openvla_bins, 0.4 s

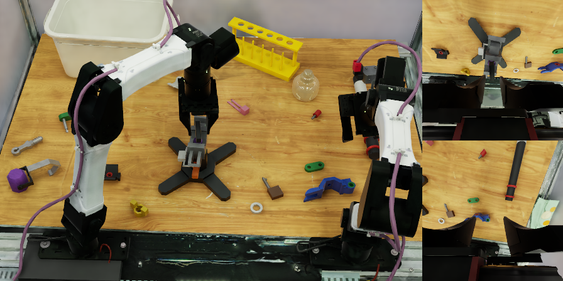R 350 -16 1375, -8 10 99, 99 -11 9, 67. L -28 -33 1370, -1 53 85, 100 -6 5, 35. Camera 1199, 0 -64 -77

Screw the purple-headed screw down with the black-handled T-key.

128 128 128 128 128 128 191 127 118 125 107 132 124 102
